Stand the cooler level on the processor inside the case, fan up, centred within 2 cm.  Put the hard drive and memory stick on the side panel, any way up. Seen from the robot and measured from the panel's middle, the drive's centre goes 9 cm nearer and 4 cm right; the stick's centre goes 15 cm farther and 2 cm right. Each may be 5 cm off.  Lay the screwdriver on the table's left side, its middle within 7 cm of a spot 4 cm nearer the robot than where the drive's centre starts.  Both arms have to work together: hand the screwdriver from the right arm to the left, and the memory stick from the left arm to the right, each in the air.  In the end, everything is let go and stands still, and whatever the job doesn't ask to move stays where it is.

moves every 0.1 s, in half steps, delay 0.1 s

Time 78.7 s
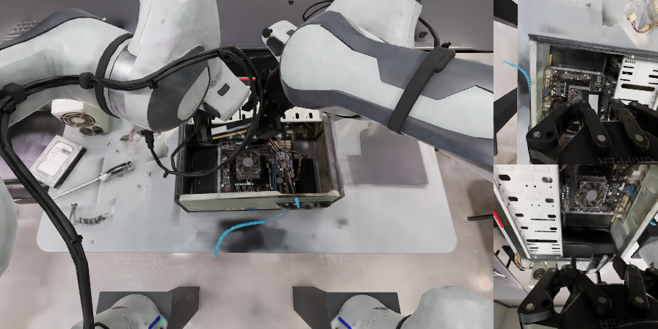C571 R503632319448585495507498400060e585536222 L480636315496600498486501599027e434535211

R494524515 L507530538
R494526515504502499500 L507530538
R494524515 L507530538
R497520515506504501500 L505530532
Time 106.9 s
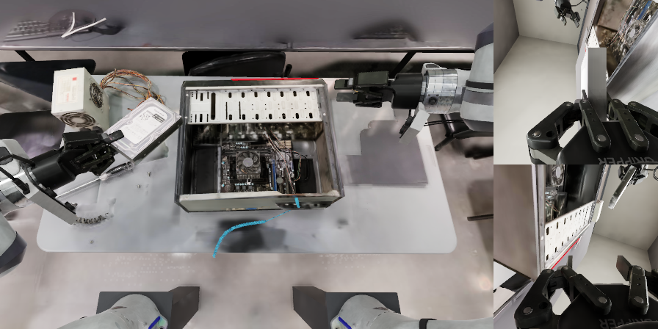C571 R553632339409534526462408487070e585539230 L439634313584512553498598480025e422535209

R421470457476524528500 L577454541498492494490
R421470457476524528500 L579454543498492494490
R421470457476522528500 L579452543499492493490
R423470456476522528500 L580450542499494493490
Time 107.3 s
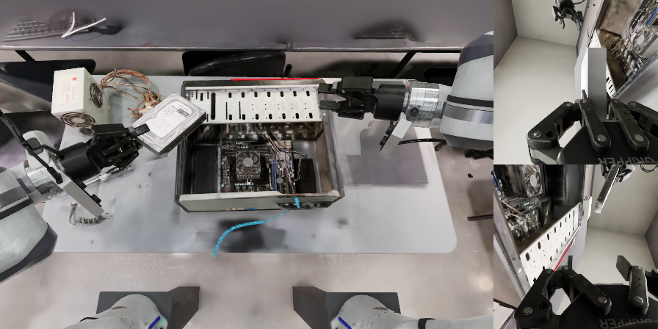C571 R541630334408527530472404499070e586537224 L453633316584513552498598478025e426535207

R424470458476522528500 L580450542499494493490
R426470456476522528500 L582450543499494493490
R426472456475522527500 L583450545499494493490
R427472458475522527500 L584448546499494493490
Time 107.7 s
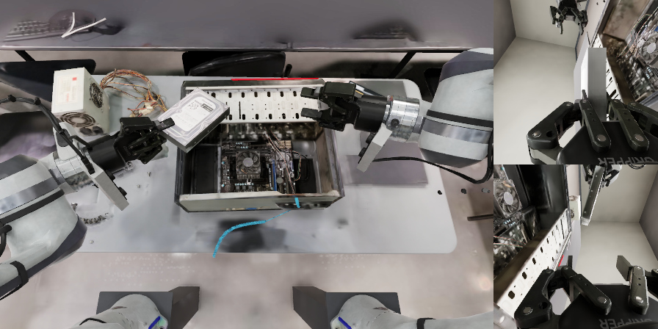C571 R530628329408520534482402509070e587536218 L467632318585514551497597477025e428535205

R426474464477520526500 L585446548499494493490
R424478470478518524500 L586444552498494491490
R424484483480516520500 L587444554500494490490
R427490494482514516500 L583444555500494490490
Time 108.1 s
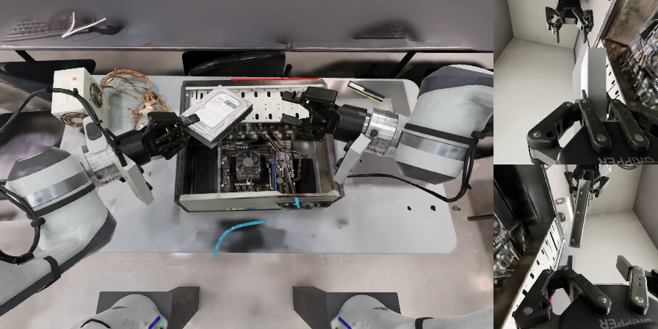C571 R519626326409514538492402518070e587535214 L480631321585515550497597476025e430535205

R448492498486510511500 L562450551500494490490
R455496507489508509500 L537454547500494490490
R461500518491508507500 L516460543500494490490
R461502525491510507500 L503462543500492490490
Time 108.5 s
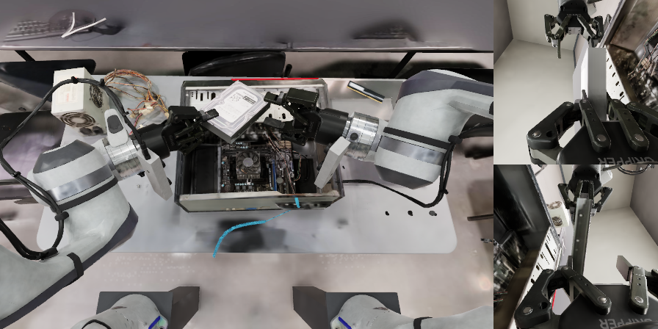C571 R511625325409512539495402521070e585535214 L487629322586516549496597476025e431535205

R465506527492508506500 L502464542500492490490
R466510529492508503500 L502464542500492490490
R471514528492508503500 L503464540500492490490
R471512528492508503500 L506462541500494490490
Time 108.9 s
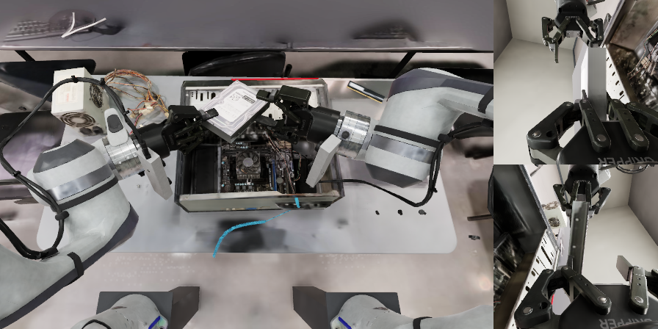C571 R507625326409512540497402521070e584535215 L487630322585517550496597475025e431535205

R470510526492506503500 L508460537500494487490
R467508526494506502500 L510460535500496487490
R464508525495506504500 L513458533502496486490
R463508524495506504500 L515460532502498486490
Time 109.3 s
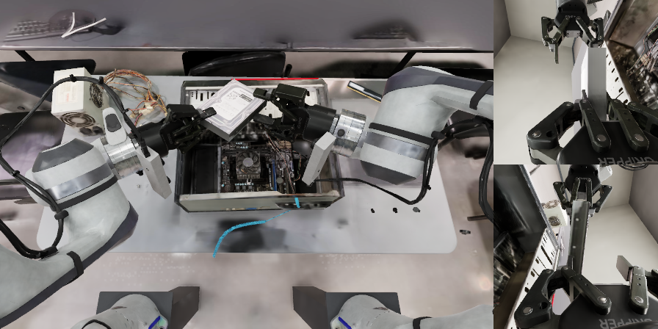C571 R506625328409512540497402522070e583536217 L485630323584517551496597475025e431535205

R466508521495504504500 L519460531502498486490
R471508518495504504500 L520460530500498487490
R474506515495504504500 L520460530500500487490
R475506514495504504500 L522460528500500487490
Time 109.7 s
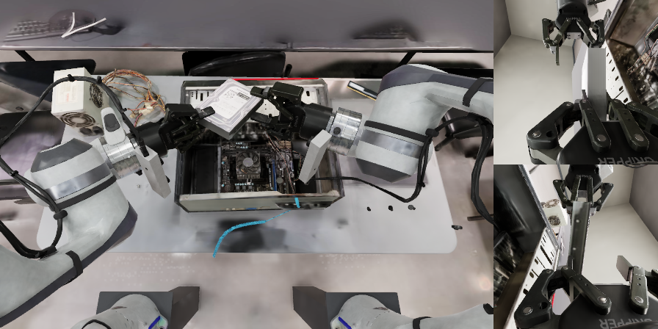C571 R505626329409513540496403522070e582536218 L485630323584517552496597475025e431535205

R475504514495504504500 L522460528502500486490
R477504513495504504500 L522460528502500486490
R477504513495504504500 L522460528502500486490
R477504513495504504500 L522460528502500486490
R477504513495504504500 L522460528502500486490
R477506513495504504500 L521464527501500489490
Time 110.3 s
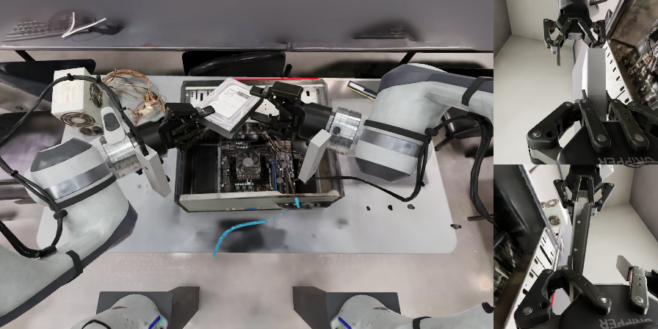C571 R504625329410512541497403522070e581536218 L485628324584515552498597475026e431535205

R479508509495504504500 L519474521501500492490
R489512509 L505492516
R503508510 L491504515
R511504511 L485508514498494501490
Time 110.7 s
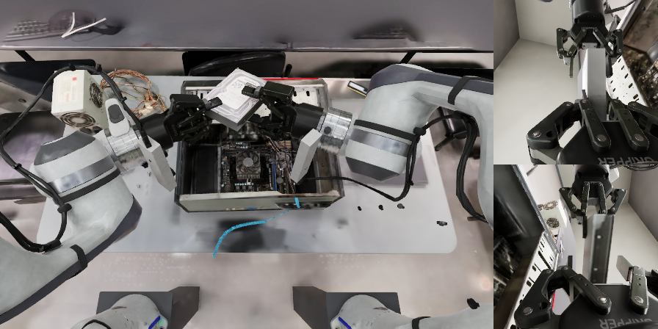C571 R500626329409512540498403523070e580536220 L490624325586511550501597476026e431535205

R513500510 L483508513498494501490
R512500509 L483508513498494501490
R512500509 L483508513498494501490
R512502506 L483508513498494501490
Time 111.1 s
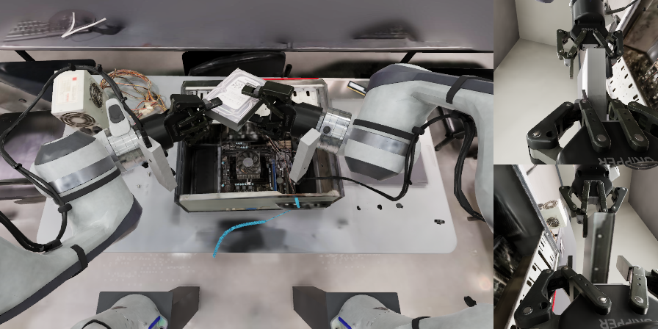C571 R500626329409511541498403523070e579536220 L490624325586511550501597476026e431535206

R512502506 L483506513498494501490
R512502506 L483506513498494501490
R512502506 L484506512
R512502506 L486504511
R511502504 L487504513
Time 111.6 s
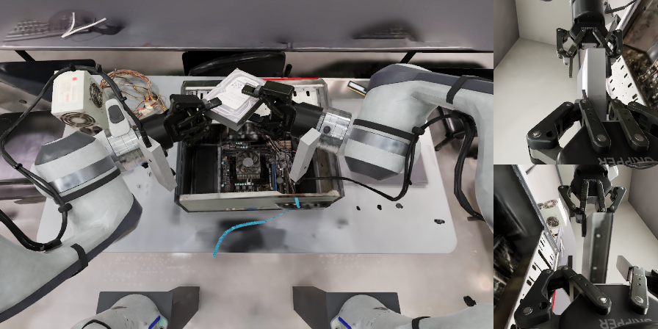C571 R501626330410512541498403524070e579536220 L489624325586511550501597476026e431535206

R508500504 L486502511
R506500501 L486502511
L486504511
L486504511
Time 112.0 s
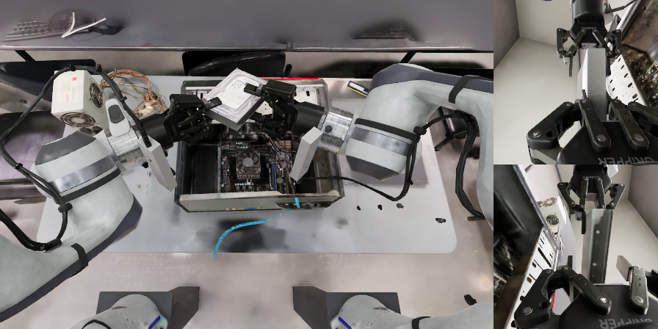C571 R502626330410512542499403524070e580536220 L489624325586511550501597476026e431535206

L486504511
L486504511
L486504511
L489502509
L492502506
L497500502
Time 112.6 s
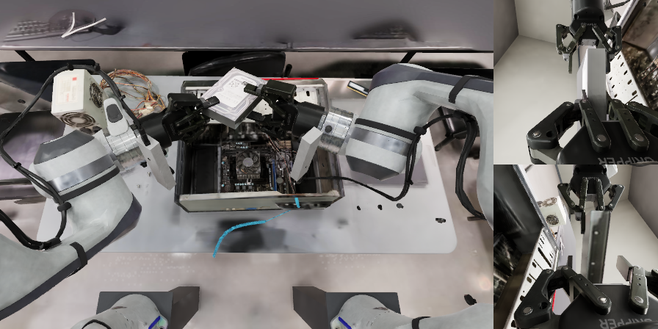C571 R502626331410512542499403524070e580536220 L488625327585512552501597475026e431535206

hold
hold
R500500497500500500460
R502500499500500500460
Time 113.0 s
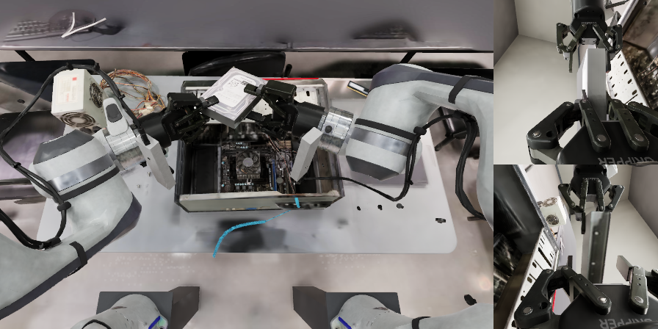C571 R502626330410512542499403524070e580536220 L488625327585512552501597475026e431535206

R502500499500500500460
R502498499500500500460
R502498499500500500462
R500498500500500500470
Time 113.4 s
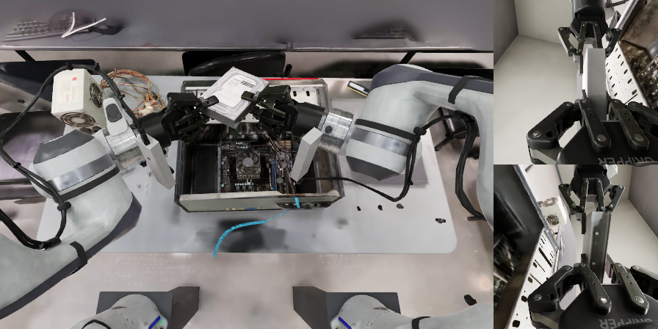C571 R502627330410512542499403524025e580536220 L488625327585512552501597475026e431535206

R500496500500498500475
R500496500500498500475
R500496500500498500475
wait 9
L499502498500500500540
L499502498500500500540
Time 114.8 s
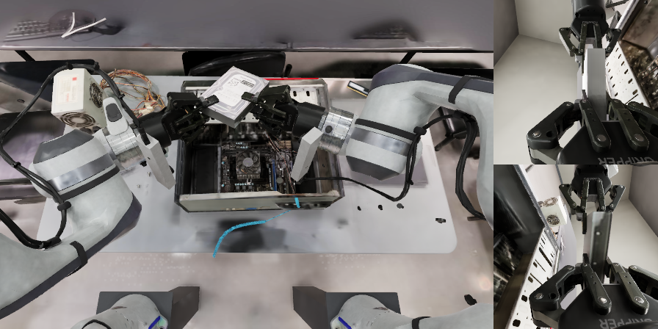C571 R502626330410512542498403524025e580536220 L488624327585512552501597475025e431535206

L499502498500500500540
R497496500 L498504497500500500536
R496494498 L498508494500500500524
R494494499 L498510494498500501512
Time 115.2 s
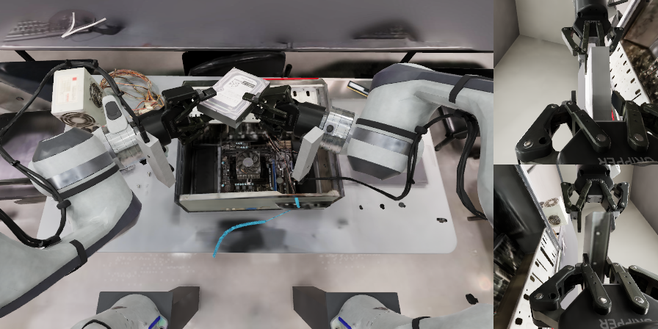C571 R502627330410513541498403525025e580536220 L488624328585512552501597476070e431535206

R494494499 L499510493
R494494499 L499510493
R494494499 L499510493
R494494499 L499510493
R494494499 L499510493
R494494499 L499510493
R494494499 L499510493
R517492489 L478506482
R540488479 L460502471
R568488473500500497490 L440496458
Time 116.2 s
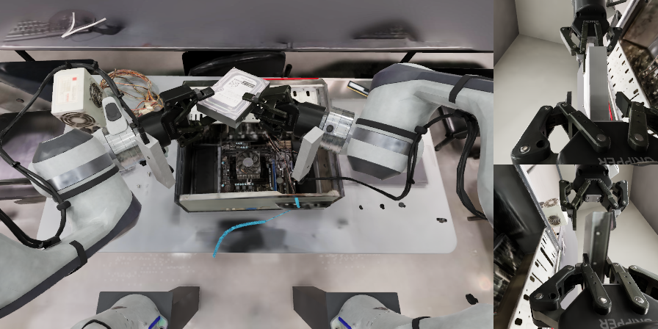C571 R503627330410513541498403525025e580536220 L486625327584512553501597475070e431535205

R591486467497502492490 L428486447
R607484468490502487490 L424476438
R609484471485502481490 L424472432
R607484475483504478490 L429470431
